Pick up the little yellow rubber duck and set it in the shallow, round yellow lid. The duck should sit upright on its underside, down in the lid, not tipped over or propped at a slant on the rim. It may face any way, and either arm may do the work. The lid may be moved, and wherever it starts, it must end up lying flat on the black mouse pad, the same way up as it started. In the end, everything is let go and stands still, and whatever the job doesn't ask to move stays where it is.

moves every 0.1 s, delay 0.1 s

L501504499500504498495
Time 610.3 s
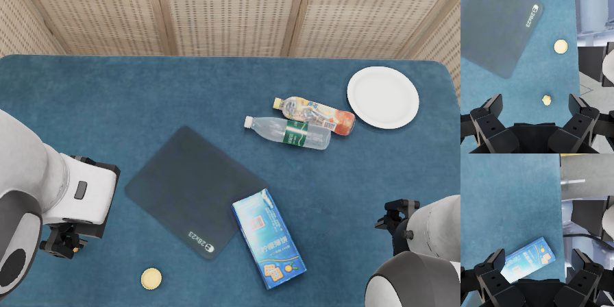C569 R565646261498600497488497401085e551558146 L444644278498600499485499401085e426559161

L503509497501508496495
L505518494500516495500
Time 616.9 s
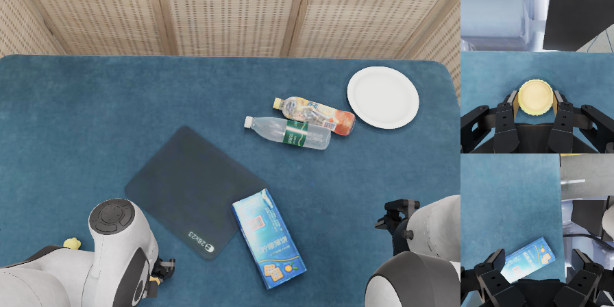C569 R565646261498600497488497401085e551558146 L456714253500596474400500499043e440553217

L500500499500500500460
L500500499500500500460
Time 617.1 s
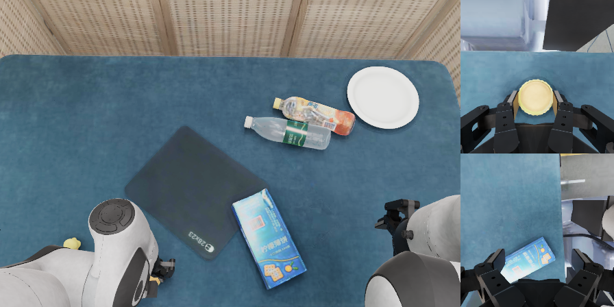C569 R565646261498600497488497401085e551558146 L456714253500597474400500499043e440553217

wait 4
L500493499
L500485499
L501474509
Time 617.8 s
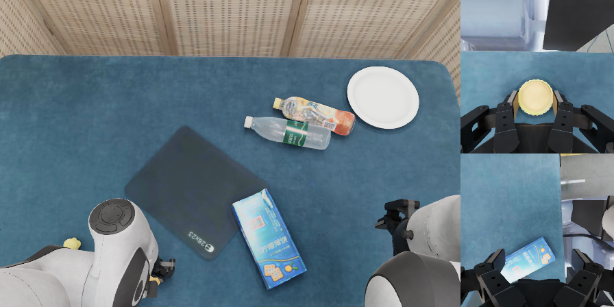C569 R565646261498600497488497401085e551558146 L456714253500597474400500500043e439553217

L502463518
L503463531
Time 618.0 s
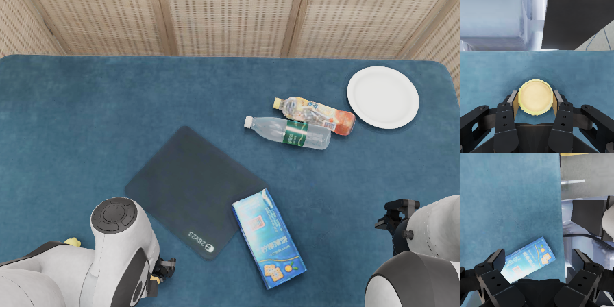C569 R565646261498600497488497401085e551558146 L457713254499597474400499502043e438553215

L502466541
L499474543
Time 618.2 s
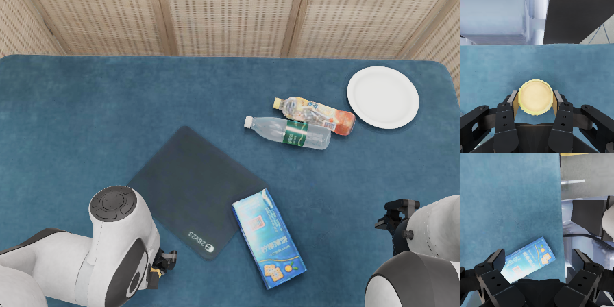C569 R565646261498600497488497401085e551558146 L459707261501597475400501501043e434552212

L497482545
L495489546
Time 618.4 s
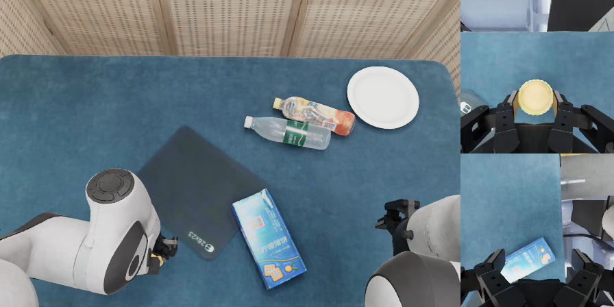C569 R565646261498600497488497401085e551558146 L460703267503597476400502499043e434552212

L493495547497500503490
L491499548497501503490
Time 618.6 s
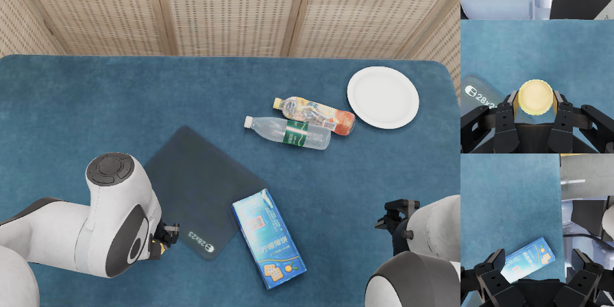C569 R565646261498600497488497401085e551558146 L460702273502597477400502499043e435552214

L490502549497501502490
L489503546496500502490
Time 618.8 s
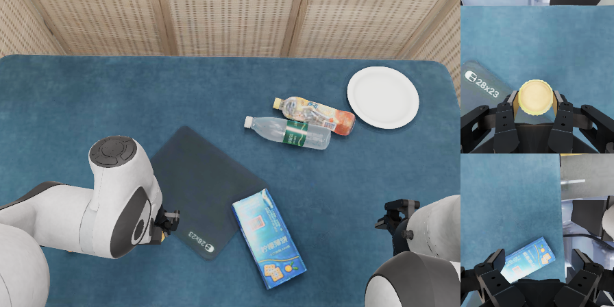C569 R565646261498600497488497401085e551558146 L460701279502597477400502500043e437553218

L490505547496500502490
L492506548496500502490
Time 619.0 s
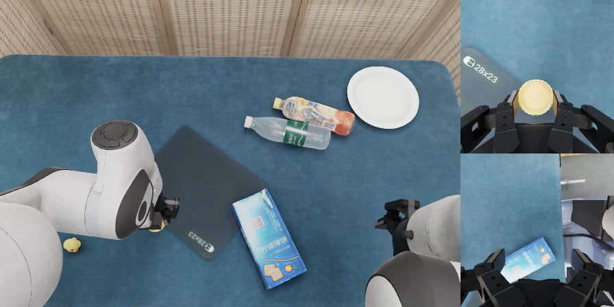C569 R565646261498600497488497401085e551558146 L459702288501597477400501500043e441555223

L494506547497500501490
L495510544497500501490
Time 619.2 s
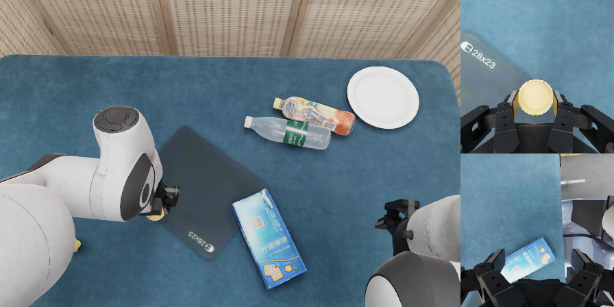C569 R565646261498600497488497401085e551558146 L459702295501597477400501500043e444557227

L495513539496500501490
L496514533496500501490
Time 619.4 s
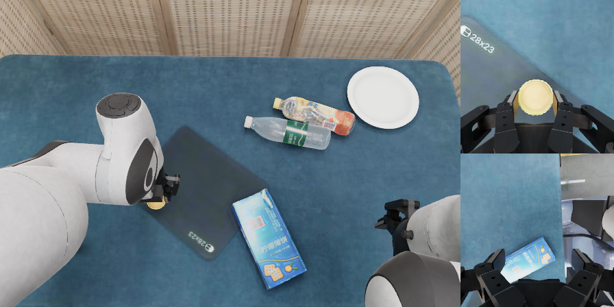C569 R565646261498600497488497401085e551558146 L459703300501597477400501500043e446559231

L497512523496500501490
L497513516497499501490
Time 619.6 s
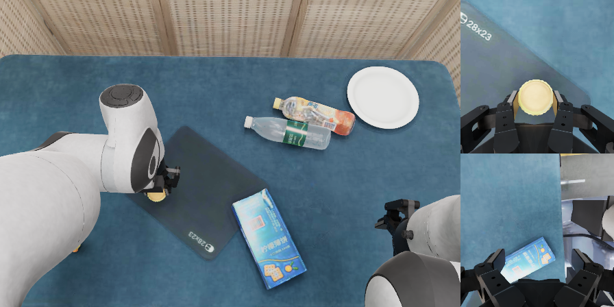C569 R565646261498600497488497401085e551558146 L458705304500597477400500500043e448561235

L498513510497499500490
L498512507497499500490
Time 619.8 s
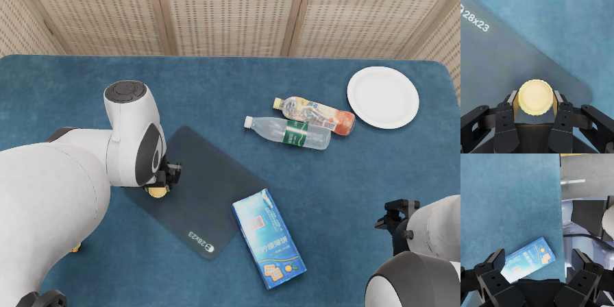C569 R565646261498600497488497401085e551558146 L458707307500597476400500500043e450563237

L497511506
L497509506
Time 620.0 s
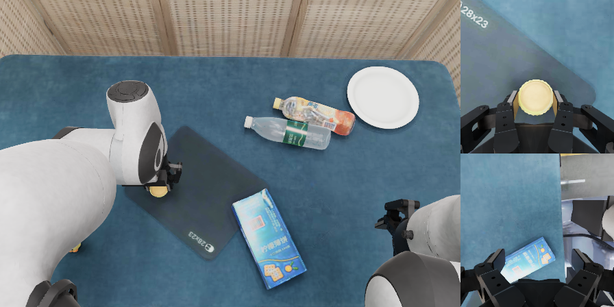C569 R565646261498600497488497401085e551558146 L459710307500597475400500500043e451565240

L497509505
L497509504
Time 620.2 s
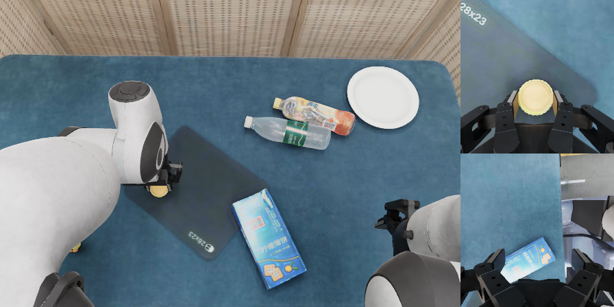C569 R565646261498600497488497401085e551558146 L459711308500597475400499500043e451566241

L497510503
L497507503
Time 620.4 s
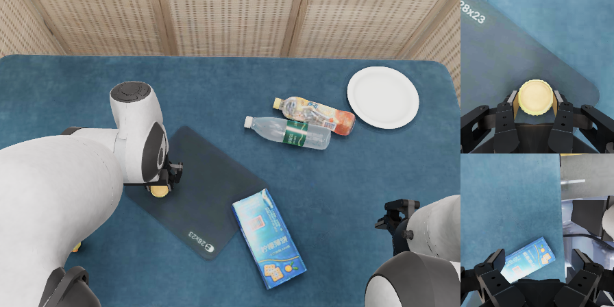C569 R565646261498600497488497401085e551558146 L459712308500597474400499500043e452567242

L497505503
L497502504
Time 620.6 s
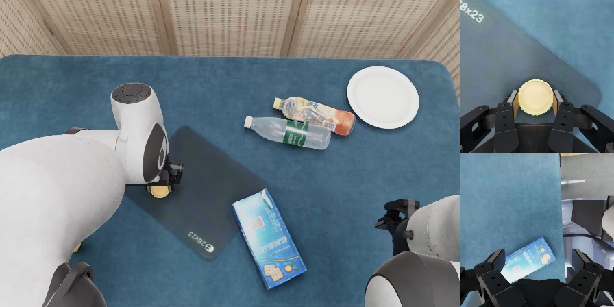C569 R565646261498600497488497401085e551558146 L458713307499597474400499500043e452567242

L497500504500500499529
L497500504500500499529
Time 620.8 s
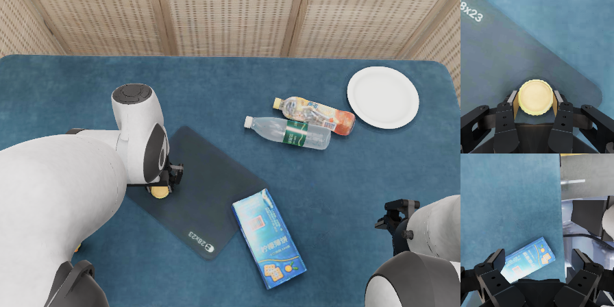C569 R565646261498600497488497401085e551558146 L459714308499597474400499500043e452567243

L497500504500500499529
L497500503500499499522
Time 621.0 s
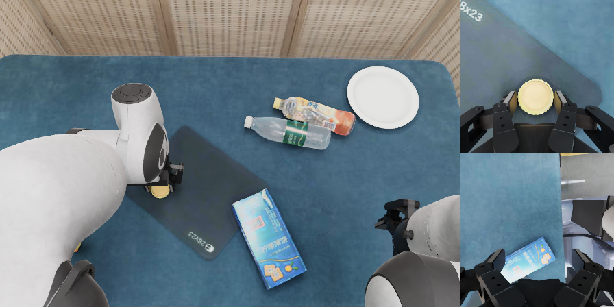C569 R565646261498600497488497401085e551558146 L459714308500597474400500500054e452567243

L497500503500499500514
L497500503500499500505
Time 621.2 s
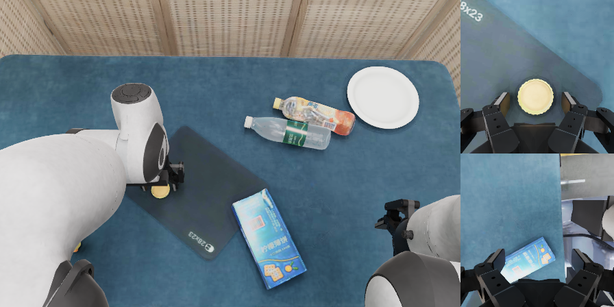C569 R565646261498600497488497401085e551558146 L459714308500597474400500500072e452567243

L497500503
L497500503
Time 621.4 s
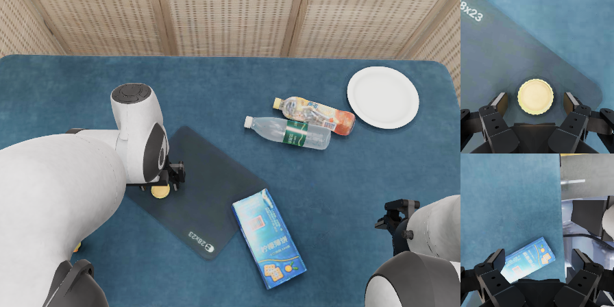C569 R565646261498600497488497401085e551558146 L458714308500597474400500500072e452567243

L497500503
L497500503
L497500503
L497500502
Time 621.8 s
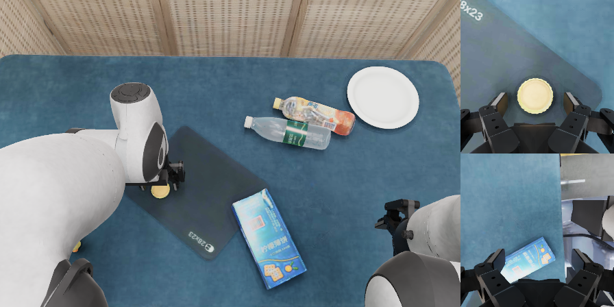C569 R565646261498600497488497401085e551558146 L458713308500597474400500500072e452567243

L498500501
hold
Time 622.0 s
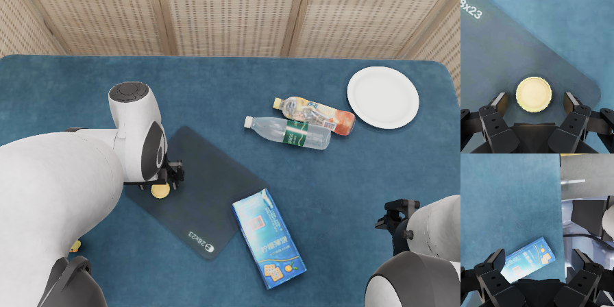C569 R565646261498600497488497401085e551558146 L458713309500597474400500499072e451567243

hold
hold
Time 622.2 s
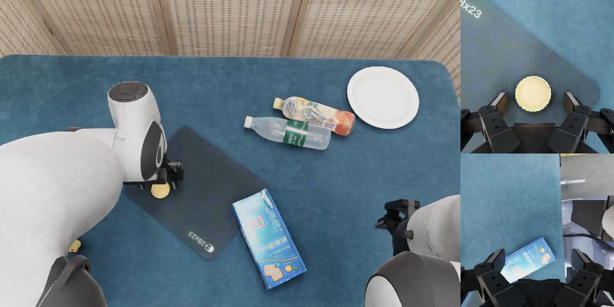C569 R565646261498600497488497401085e551558146 L458714309501597474400500499072e451567243

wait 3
L499492499
L499485499
L495470496
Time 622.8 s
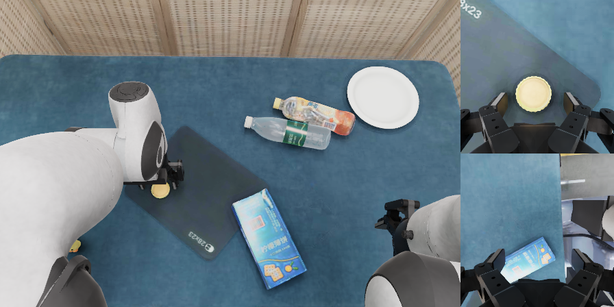C569 R565646261498600497488497401085e551558146 L458713309500597474400500500072e451567243

L492456492501499500500
L481453482502499500500
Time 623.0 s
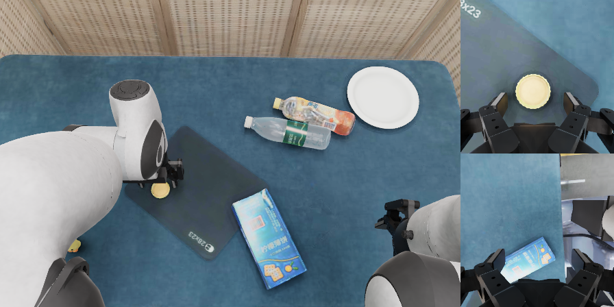C569 R565646261498600497488497401085e551558146 L457712310499597475400499501072e451566242

L472454473503498499500
L468461463503498499500
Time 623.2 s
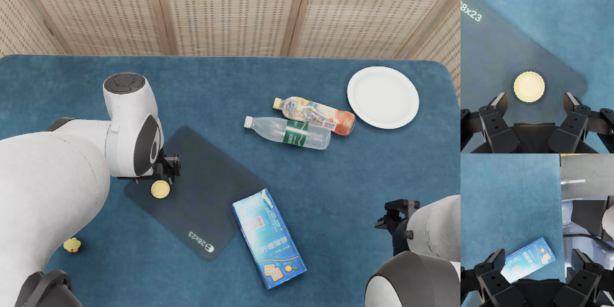C569 R565646261498600497488497401085e551558146 L454704310498597477400499502072e447563238

L464472456503498498500
L463480454504498498500
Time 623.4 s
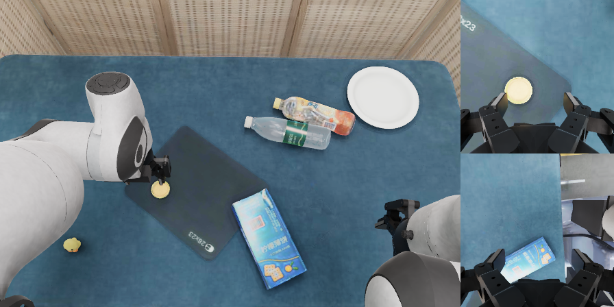C569 R565646261498600497488497401085e551558146 L450701307498597478400498501072e444560234

L464486456505498498500
L464490457505499498500
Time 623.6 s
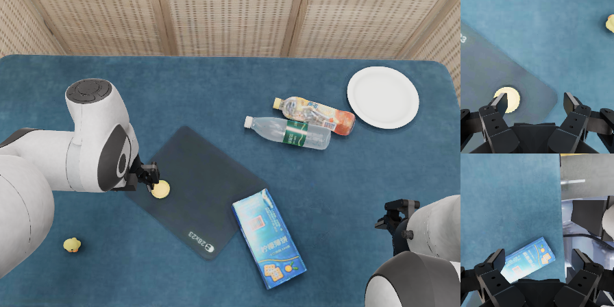C569 R565646261498600497488497401085e551558146 L444699302498598479400498501072e440557229

L465492458505499498500
L466493459506499498500
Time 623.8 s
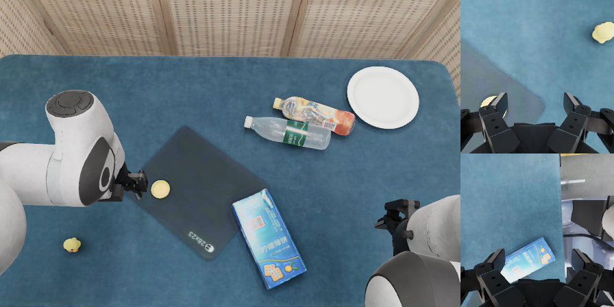C569 R565646261498600497488497401085e551558146 L436698297498598481400498500072e435555224

L463494466506500497500
L461494471506500497500
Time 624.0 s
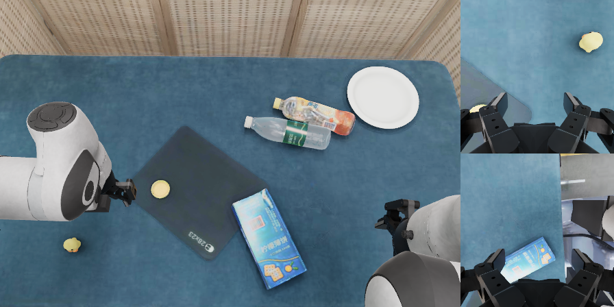C569 R565646261498600497488497401085e551558146 L430698292497598483400497500072e432554220

L461495477506500497500
L463496473507500497500
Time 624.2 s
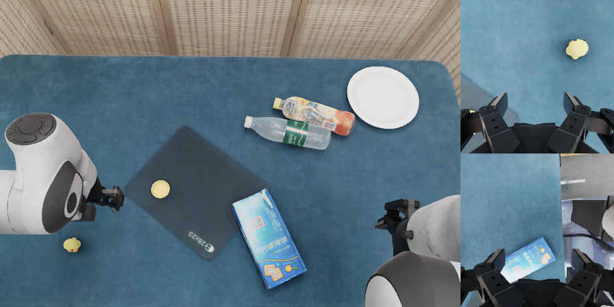C569 R565646261498600497488497401085e551558146 L425698291497599484400497499072e430553217

L466498467507501497500
L472499464506501497500
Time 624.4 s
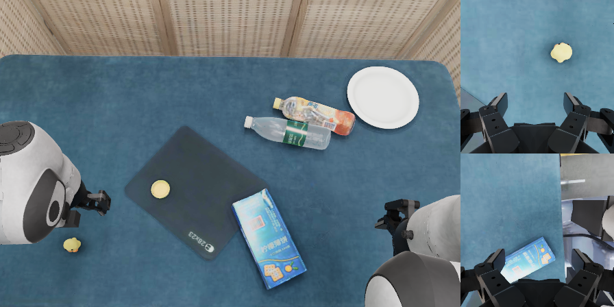C569 R565646261498600497488497401085e551558146 L416698287497599487400496499072e426552214

L479501461506501496500
L485502463506501496500
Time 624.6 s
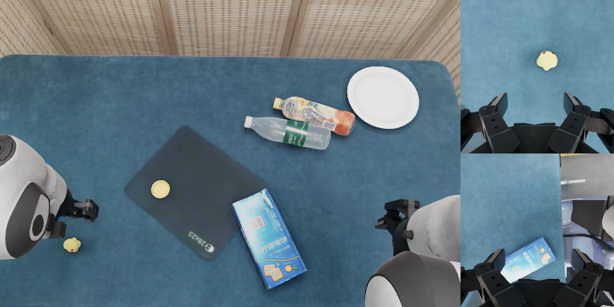C569 R565646261498600497488497401085e551558146 L411699283497599489400496499072e424552210

L490503466506501496500
L496502473506501496500
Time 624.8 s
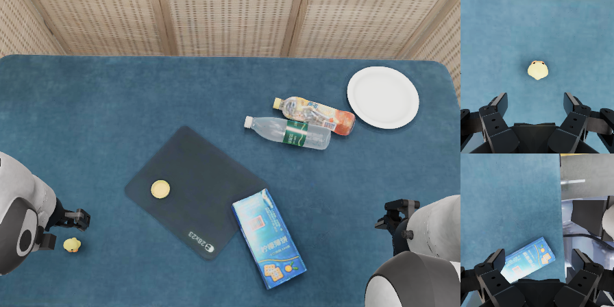C569 R565646261498600497488497401085e551558146 L407700278497600491400497499072e422552207

L499504479506501496500
L502506483506501497500
